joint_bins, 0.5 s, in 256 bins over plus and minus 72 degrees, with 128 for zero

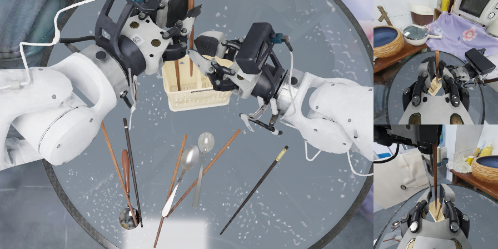R joints 17 -67 -55 -87 8 -14 -48, 490 42 285, 37 93 1, 92 -37 -12, 19. L joints -37 -45 46 -120 -27 20 22, 504 55 385, 75 -60 -26, -60 -79 11, 7. Camera 212 30 943, 22 2 -97, 10 -100 0

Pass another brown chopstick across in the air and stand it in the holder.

135 137 124 112 131 139 131 48 130 127 129 129 129 128 130 0
